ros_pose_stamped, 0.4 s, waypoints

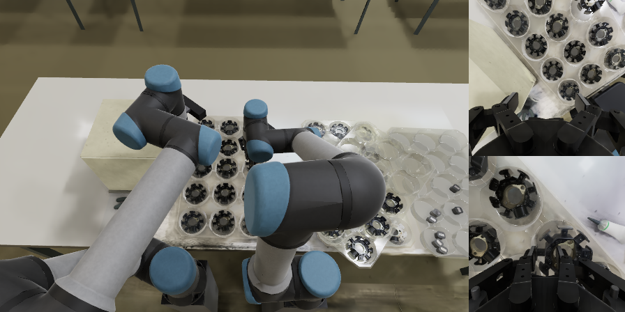R 447 -27 83, 0 -1 -100, -72 -70 0, 29. L 333 204 297, 0 1 -100, -65 -76 -1, 85. Camera -136 29 987, 55 1 -84, 2 -100 0
right_pose: {position: {x: 0.4466, y: -0.0268, z: 0.0827}, orientation: {x: 0.922, y: -0.388, z: 0.000, w: 0.003}}
right_gripper: {position: 0.0288}
left_pose: {position: {x: 0.3329, y: 0.2035, z: 0.2968}, orientation: {x: -0.939, y: 0.345, z: 0.001, w: 0.004}}
left_gripper: {position: 0.0849}

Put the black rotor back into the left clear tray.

right_pose: {position: {x: 0.4448, y: -0.0238, z: 0.0773}, orientation: {x: 0.922, y: -0.388, z: -0.001, w: 0.003}}
right_gripper: {position: 0.0000}
left_pose: {position: {x: 0.3329, y: 0.2035, z: 0.2968}, orientation: {x: -0.939, y: 0.345, z: 0.002, w: 0.004}}
left_gripper: {position: 0.0850}
